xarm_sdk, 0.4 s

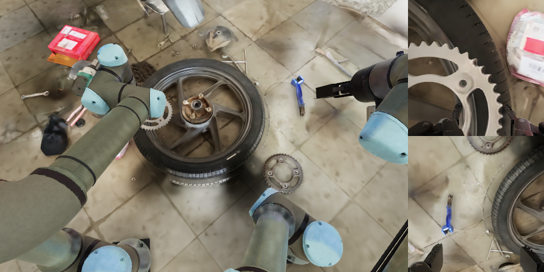R 372 -366 411, 45 1 -89, -2 100 0, 87. L 551 249 131, -1 6 -100, 14 99 5, 48. Camera 62 10 926, 40 -2 -92, -11 -99 -2
right.set_servo_cartesian([371.8, -366.0, 410.6, 180.0, 26.8, -179.2])
right.set_gripper_position(848)
left.set_servo_cartesian([551.3, 249.0, 130.6, 176.9, -0.9, 172.0])
left.set_gripper_position(467)

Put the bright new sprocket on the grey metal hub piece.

left.set_servo_cartesian([552.3, 249.1, 145.2, 179.8, -0.4, 171.9])
left.set_gripper_position(80)
